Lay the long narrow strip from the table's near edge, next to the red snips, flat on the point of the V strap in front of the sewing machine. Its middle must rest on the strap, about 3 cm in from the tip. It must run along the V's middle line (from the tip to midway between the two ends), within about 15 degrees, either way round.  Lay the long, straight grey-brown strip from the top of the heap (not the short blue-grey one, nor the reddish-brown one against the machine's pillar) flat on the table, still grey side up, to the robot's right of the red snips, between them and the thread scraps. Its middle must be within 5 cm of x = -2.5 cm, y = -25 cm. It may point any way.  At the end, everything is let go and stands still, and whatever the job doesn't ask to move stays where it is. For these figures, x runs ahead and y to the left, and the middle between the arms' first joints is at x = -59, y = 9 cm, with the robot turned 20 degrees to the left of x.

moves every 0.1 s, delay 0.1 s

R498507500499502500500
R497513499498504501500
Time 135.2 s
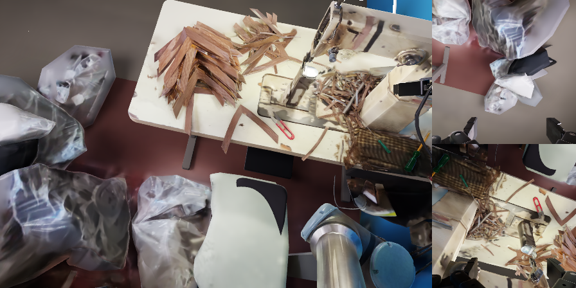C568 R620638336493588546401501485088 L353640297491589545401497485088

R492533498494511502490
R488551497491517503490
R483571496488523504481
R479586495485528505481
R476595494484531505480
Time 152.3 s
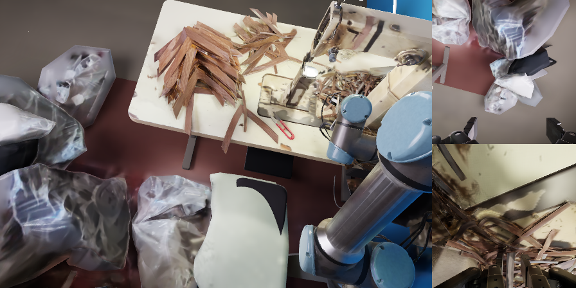C568 R636737375537582544420505559027 L353640297491589545401497485088

R502502501500500500474
R501502501500500500474
R501501501
R501501500500500500489
R501500500500500500491
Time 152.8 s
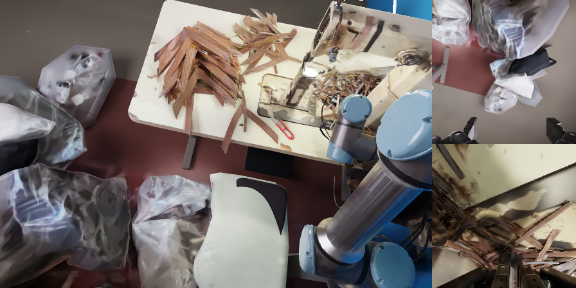C568 R636737375537582544420505559010 L353640297491589545401497485088

R501500500500500500491
R501500500500500500491
hold
R500493498
R499486497
R491478489500503501491
R483471481501507502491
R464477466502516504491
R448485453502523506491
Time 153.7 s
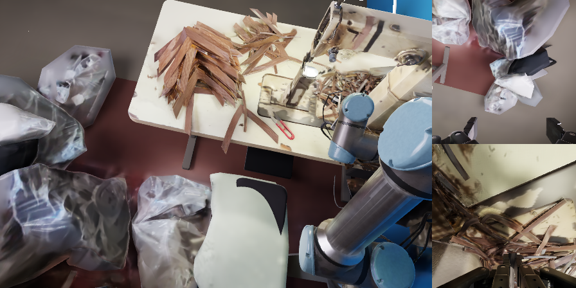C568 R635733373537582543421504561010 L353640297491589545401497485088

R434493442503530508491
R426498435503535509491
R423501432503536509491
R423502431503537509491
R431507439503533507491
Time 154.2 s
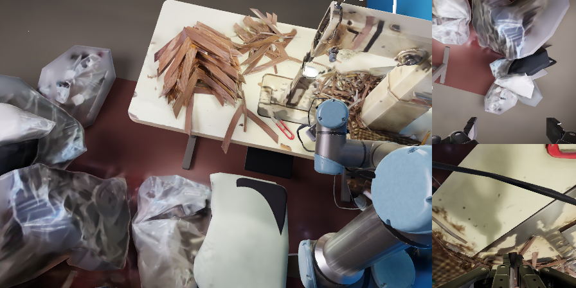C568 R616731357542585533443496582010 L353640297491589545401497485088

R440511446503529506491
R455519459502521504491
R467526470502516503491
R479527481501510502491
R488527488501506501491
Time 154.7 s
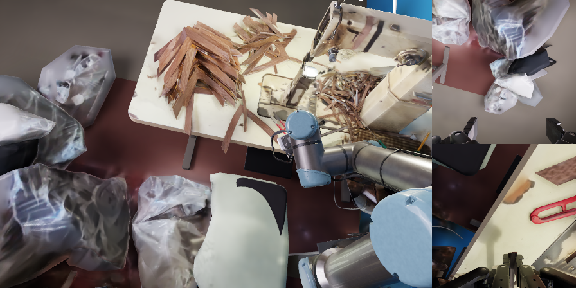C568 R599735343544587523468491594010 L353640297491589545401497485088

R493520493500503500491
R497513496
R498507497
R499504498
R500502498
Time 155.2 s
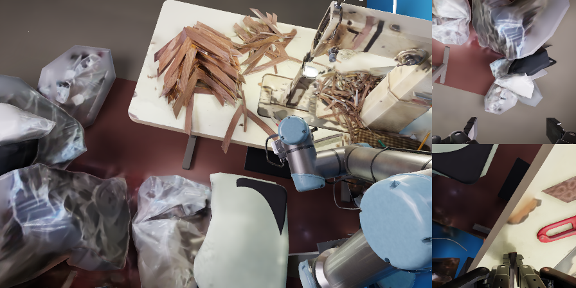C568 R596741341544587522471491595010 L353640297491589545401497485088

hold
hold
hold
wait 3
R500499501500500500514
R500499501500500500513
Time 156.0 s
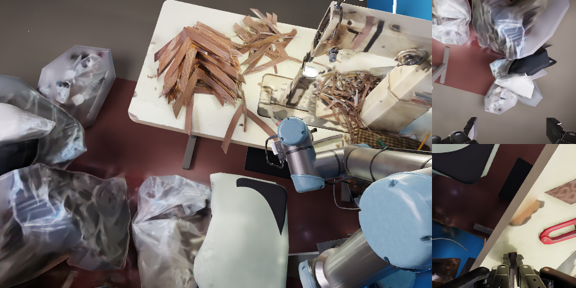C568 R596741340545587522472491595010 L353640297491589545401497485088

R500498501500500500513
R500498501500500500513
R500491501500500501505
R500484501
R498466498501500501511
